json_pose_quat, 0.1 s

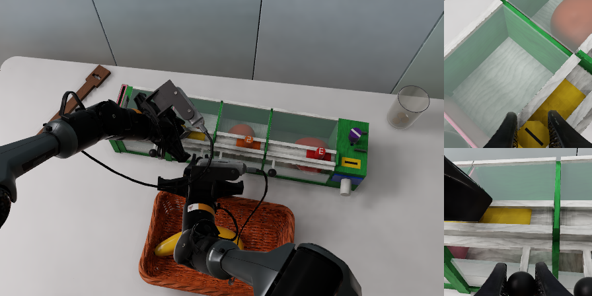R 365 53 93, 88 17 -44, 12 -98 -14, 18. L 420 96 121, 39 -43 -81, -74 -67 0, 17. Camera 20 -35 939, 41 5 -91, 12 -99 0
{"right": {"position": [0.365, 0.053, 0.093], "rotation": [0.090, -0.848, -0.012, -0.522], "gripper": 0.018}, "left": {"position": [0.420, 0.096, 0.121], "rotation": [0.124, 0.869, -0.387, 0.281], "gripper": 0.017}}

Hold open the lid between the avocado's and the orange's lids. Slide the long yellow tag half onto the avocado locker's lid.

{"right": {"rotation": [0.090, -0.848, -0.013, -0.523], "gripper": 0.011}, "left": {"position": [0.419, 0.105, 0.122], "rotation": [0.121, 0.870, -0.385, 0.284], "gripper": 0.010}}
